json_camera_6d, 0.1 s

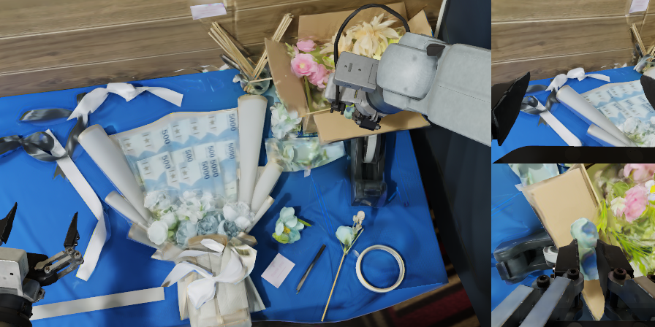R 195 -90 1087, -8 10 99, 25 -96 11, 14. L -305 70 934, 12 -81 57, 99 11 -4, 92. Camera 1182, 0 -34 -94
{"right": {"position": [0.195, -0.090, 1.087], "rotation": [-0.964, -0.260, -0.057, 0.253, -0.961, 0.114], "gripper": 0.014}, "left": {"position": [-0.305, 0.070, 0.934], "rotation": [0.031, -0.569, -0.821, 0.993, 0.113, -0.041], "gripper": 0.092}}

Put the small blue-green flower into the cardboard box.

{"right": {"position": [0.198, -0.102, 1.083], "rotation": [-0.964, -0.256, -0.076, 0.248, -0.964, 0.099], "gripper": 0.000}, "left": {"position": [-0.305, 0.070, 0.934], "rotation": [0.031, -0.569, -0.821, 0.993, 0.113, -0.041], "gripper": 0.092}}
